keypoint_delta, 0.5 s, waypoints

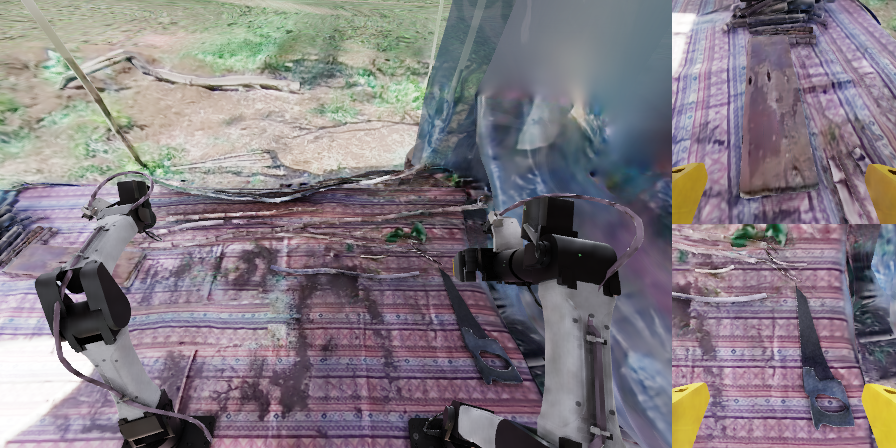R 319 530 321, 0 87 49, 100 0 0, 94. L -650 650 511, -85 51 16, 19 2 98, 93. Camera 838, 0 77 64, 100 0 0

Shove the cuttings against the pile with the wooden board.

R500500500495500500504500500 L499503501502501504500499495
